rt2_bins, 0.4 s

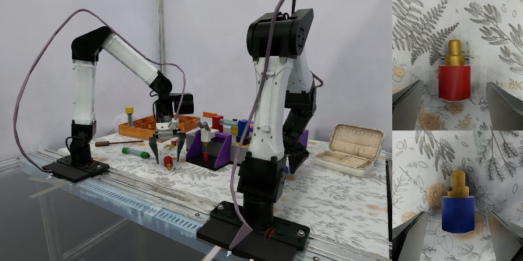R 295 -277 21, 21 36 -91, 86 -51 0, 63. L 167 73 26, -29 -31 -91, -71 71 -2, 65. Camera -482 -471 350, 81 53 -26, 55 -84 -1

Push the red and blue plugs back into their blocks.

0 127 128 128 128 128 130 83 128 128 129 128 128 128 82
